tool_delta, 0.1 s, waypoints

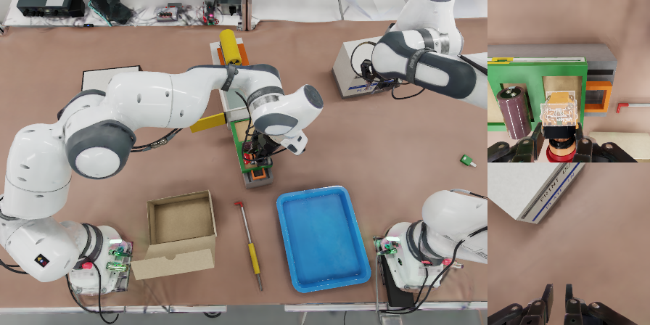R 406 798 557, 0 100 0, 79 0 -61, 15. L 19 920 367, -41 91 -9, 22 0 -97, 34. Camera 1053, -1 94 35, 100 1 0

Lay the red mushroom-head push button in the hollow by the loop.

R500500500500500500499 L502501500499502500466
